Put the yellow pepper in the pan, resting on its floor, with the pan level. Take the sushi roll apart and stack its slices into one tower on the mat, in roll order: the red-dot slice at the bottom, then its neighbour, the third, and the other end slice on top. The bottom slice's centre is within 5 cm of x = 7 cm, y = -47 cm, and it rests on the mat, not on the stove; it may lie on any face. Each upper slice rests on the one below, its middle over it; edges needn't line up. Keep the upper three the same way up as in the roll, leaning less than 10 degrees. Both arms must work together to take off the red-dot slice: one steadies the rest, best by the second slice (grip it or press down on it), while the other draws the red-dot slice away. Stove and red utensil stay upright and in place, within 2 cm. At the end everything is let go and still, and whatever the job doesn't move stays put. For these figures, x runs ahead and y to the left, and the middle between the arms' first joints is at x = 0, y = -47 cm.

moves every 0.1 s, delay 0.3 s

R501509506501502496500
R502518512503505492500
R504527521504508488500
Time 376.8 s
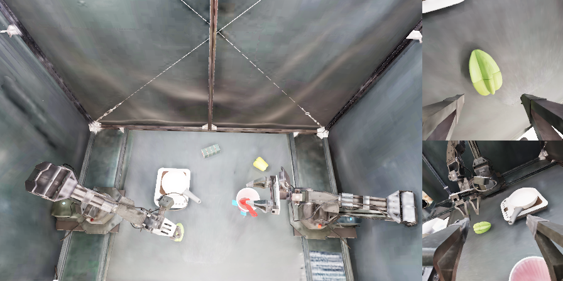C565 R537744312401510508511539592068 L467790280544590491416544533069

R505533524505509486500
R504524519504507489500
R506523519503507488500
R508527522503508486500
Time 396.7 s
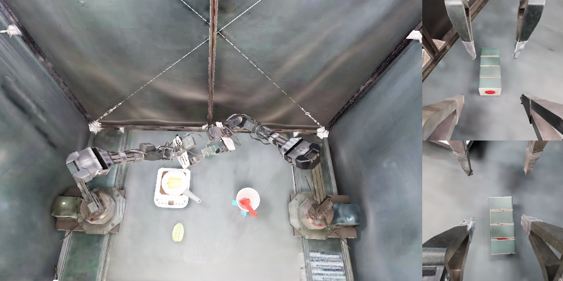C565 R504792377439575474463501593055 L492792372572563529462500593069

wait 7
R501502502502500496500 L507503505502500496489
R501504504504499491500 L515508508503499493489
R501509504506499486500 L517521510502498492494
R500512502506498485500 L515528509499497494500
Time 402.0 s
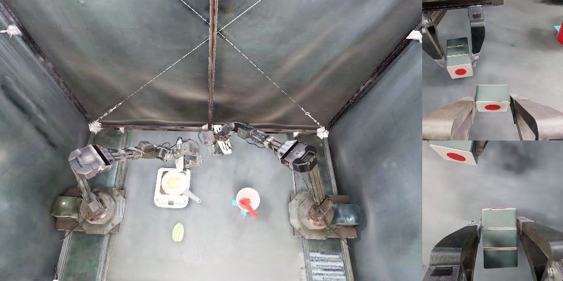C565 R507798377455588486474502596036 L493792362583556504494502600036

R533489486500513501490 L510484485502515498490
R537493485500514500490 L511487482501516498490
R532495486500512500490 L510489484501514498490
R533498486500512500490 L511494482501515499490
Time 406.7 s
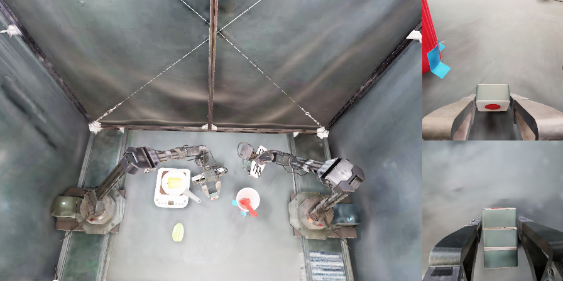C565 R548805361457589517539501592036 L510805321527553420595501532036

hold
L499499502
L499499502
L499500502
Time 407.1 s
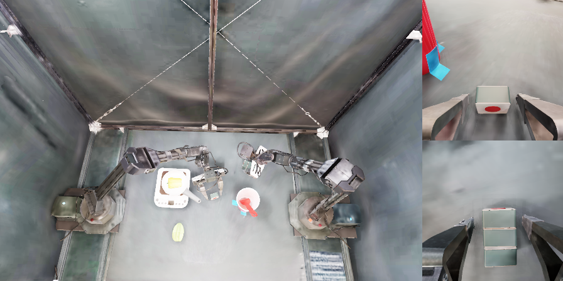C565 R548805361457589517539501592057 L510805320526553420595501532058

R503500498 L497491508500498500500
R506500498 L495484514500497500500
R508499497 L493473522501496500500
R509497498 L492467528501494500500
R507498500 L494475520501496500500
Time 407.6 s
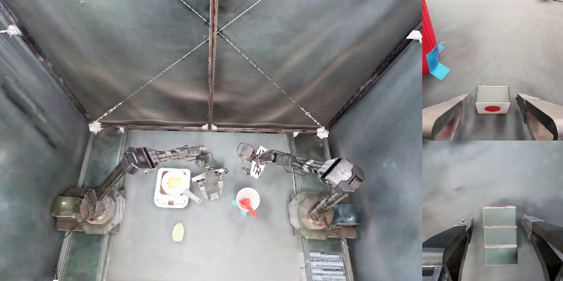C565 R548805361457589517539501592057 L510804321527553420595501532058

R507498500 L501479523500491499500
R507498500 L507480527500486500500
R506498500 L515480533501482499500
R504498501 L520482538501480499500
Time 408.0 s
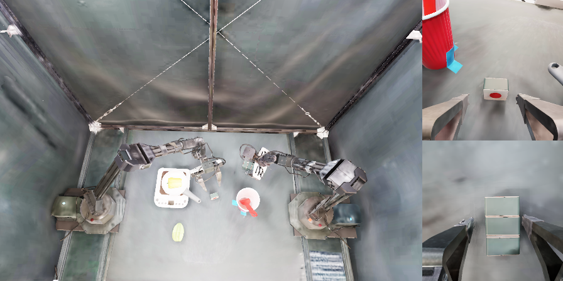C565 R551805359457589517538501592057 L509796329532553422592502539058

R501498502 L517486528501485499500
R501499502 L520488527501486498500
R501498502 L525489529501485498500
R501499502 L524492529501486499500
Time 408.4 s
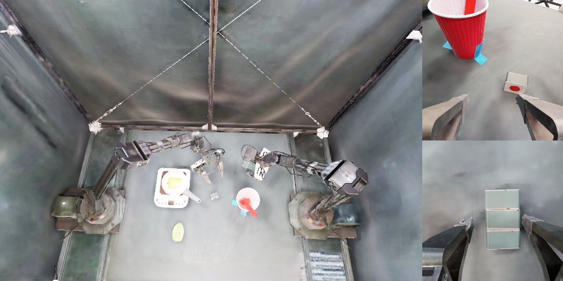C565 R552805358457589517538501592057 L514793339546554429583503556058

R500498502 L525499530501486499500
L528504532501485500500
L521504525500488500500
L523505523500488500500
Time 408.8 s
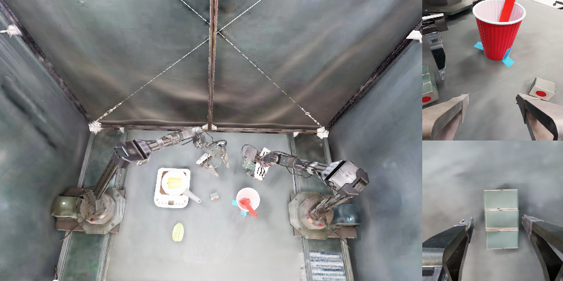C565 R552805359457589517539501592057 L521789347557554438573501568058

L528507525500486499500
L524507521501488499500
L527510518501486500500
L531513517500484500500
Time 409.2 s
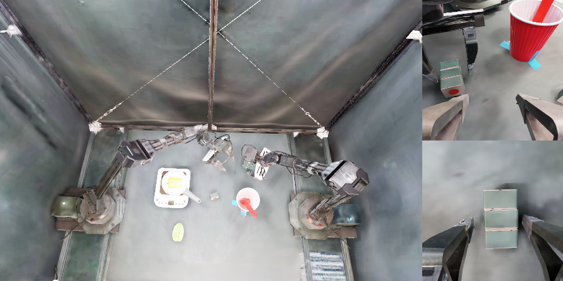C565 R552805359457589517539501592057 L530790355566554447562502579058

L526512511500487500500
L522513502501492499500
L520514499501494499500
L519516497500495499500
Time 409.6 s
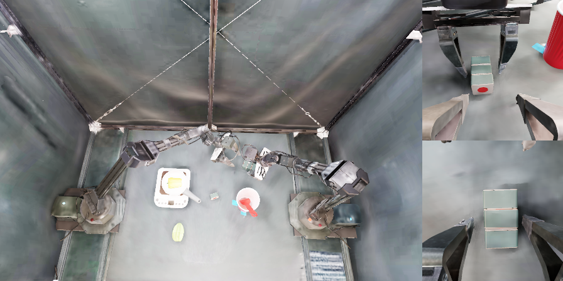C565 R552805359457589517539501592057 L538794362574554460546502589058

L515513497500496500500
L513509497
L510508498
L509507497
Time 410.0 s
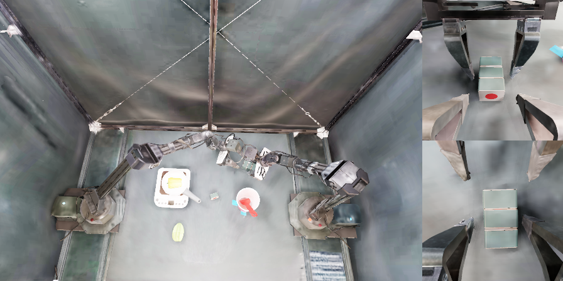C565 R552805359457589517539501592057 L544800362577554466540501592058

L508506497
L508506497
L508506497
L507506497
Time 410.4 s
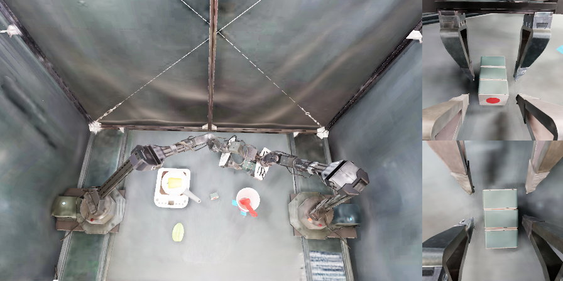C565 R552805359457589517539501592057 L547803362577554467538502592058

L505504497
L504502498
L503499499
L503500499
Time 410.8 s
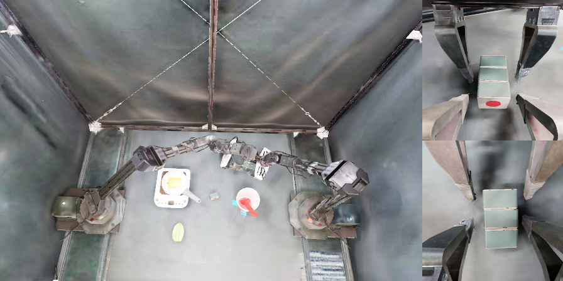C565 R552805359457589517539501592057 L548805361577554467538502592058

L502499499
L502499500
L502500499
hold
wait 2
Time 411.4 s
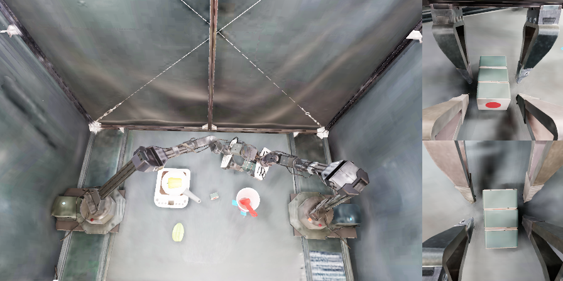C565 R552805359457589517539501592057 L549805361578554467538501592058

hold
hold
R501500500500500500464 L500501499500500500465
R500500499500500500464 L500501500500500500465
R500500500501500500477 L499501500500500500477
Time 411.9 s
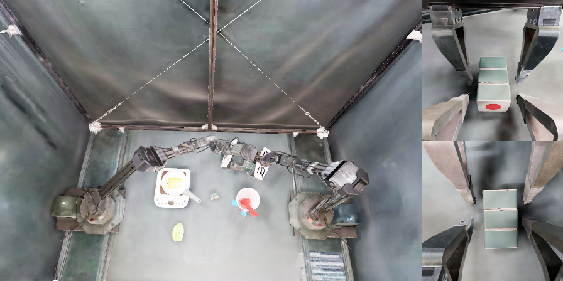C565 R552805359457589517539501592057 L549805361578554467538501592058

R500500499500500500487 L499500501500500500488
R500500499500500500487 L500499500500500500488
R500501498500500500487 L500500500500500500488
L491498503500501500490
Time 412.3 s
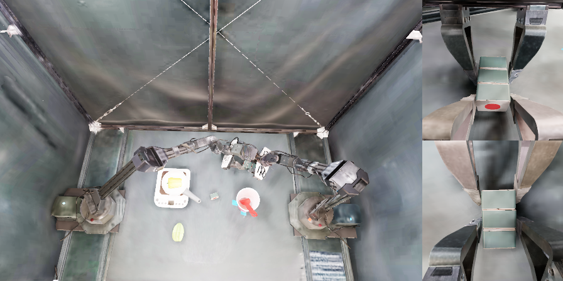C565 R553805360457589518539501592036 L549805361578554468538501593036

L483497506500502500490
L476484508500504500490
R503501501 L473471510501504500490
R504501502 L478469510501503500490
R503502500 L479465501501507499490
R502502500 L476465491501511499490
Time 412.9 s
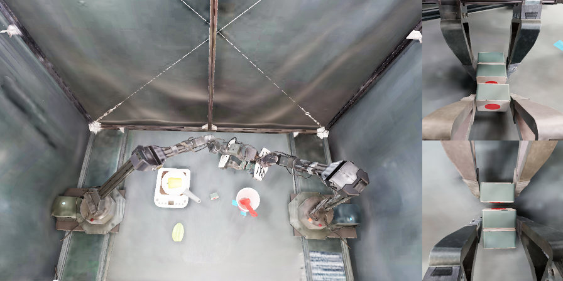C565 R551804359456588518539501592036 L545804361576554464541502591036

R502502500 L477468488501512499490
R500501499 L476470483501512499490
R500501498 L474472480501513499490
L473473476501514499490
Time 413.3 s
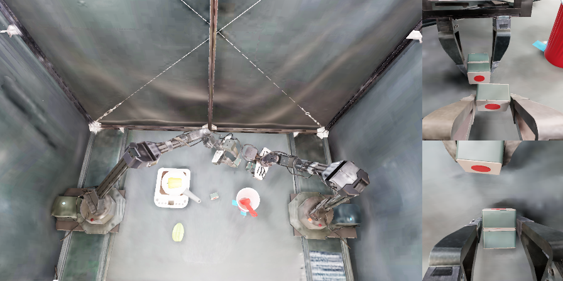C565 R552805359457588518539500592036 L538796359572554457550502587036

L474474473501515499490
L474479469500515499490
L474480467500515499490
L482485475500511499490
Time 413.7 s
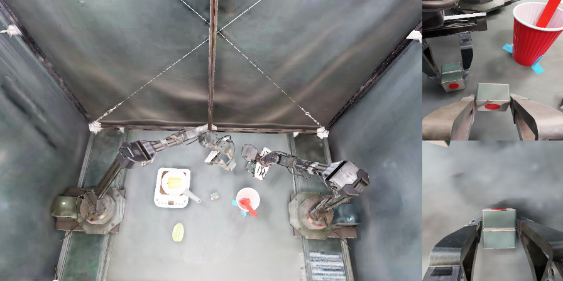C565 R552805359457588518539500592036 L529788351563554445565502576036

L484488472501511499490
L481491468500513500490
L478491462500515500490
L478496459500518500490
